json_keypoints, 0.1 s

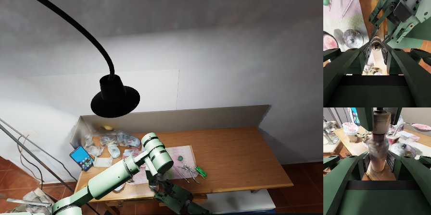R 401 45 49, 54 67 -50, 78 -63 0, 36. L 398 42 125, 0 0 -100, -100 9 0, 25. Base. Camera 111 -1 903, 71 0 -70, -1 -100 -1
{"right": {"points": [336.2, -35.8, 109.4, 379.5, 62.6, 49.2, 423.0, 27.7, 49.2]}, "left": {"points": [398.2, 41.5, 245.2, 375.5, 43.5, 125.2, 420.5, 39.6, 125.2]}, "base": [0.0, 0.0, 0.000]}

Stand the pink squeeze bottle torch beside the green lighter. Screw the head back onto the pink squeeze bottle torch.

{"right": {"points": [336.3, -35.7, 109.5, 381.8, 60.9, 49.3, 420.9, 29.6, 49.4]}, "left": {"points": [398.6, 41.8, 242.2, 378.8, 43.6, 122.2, 417.9, 40.1, 122.2]}, "base": [-0.1, 0.0, 0.000]}
